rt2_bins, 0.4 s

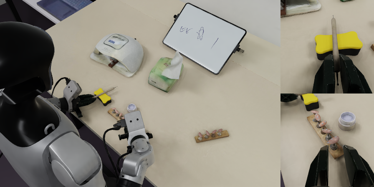R 226 -73 37, 47 74 -48, 84 -54 0, 20. L 230 114 25, 88 -29 -37, -31 -95 0, 8. Camera -57 -358 739, 46 39 -80, 63 -77 -1

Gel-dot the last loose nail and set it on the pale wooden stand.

0 128 128 128 128 128 128 189 128 128 128 128 128 128 255
